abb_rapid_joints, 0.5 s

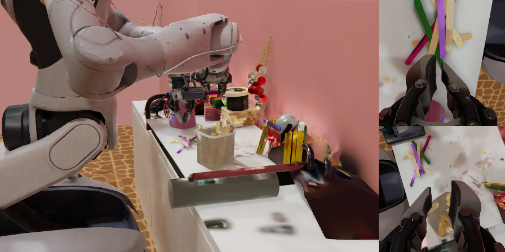R joints -73 -34 62 -110 -28 -42 51, 387 -132 209, 20 74 -64, 96 -26 0, 22. L joints 56 -62 -25 -93 51 -35 -65, 343 64 58, 1 -28 -96, -100 -3 0, 5. Camera 49 -1295 466, 22 93 -29, 97 -23 0
T_ROB_R: MoveAbsJ [-73.3,-33.7,62.2,-110.3,-28.0,-41.8,51.1], vmax, fine, tool0;
T_ROB_R: g_MoveTo 21.5;
T_ROB_L: MoveAbsJ [56.3,-61.8,-24.9,-93.0,51.1,-34.8,-65.2], vmax, fine, tool0;
T_ROB_L: g_MoveTo 4.6;

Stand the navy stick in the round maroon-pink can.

T_ROB_R: g_MoveTo 21.4;
T_ROB_L: MoveAbsJ [58.2,-61.9,-24.8,-92.0,53.0,-32.7,-63.5], vmax, fine, tool0;
T_ROB_L: g_MoveTo 15.0;
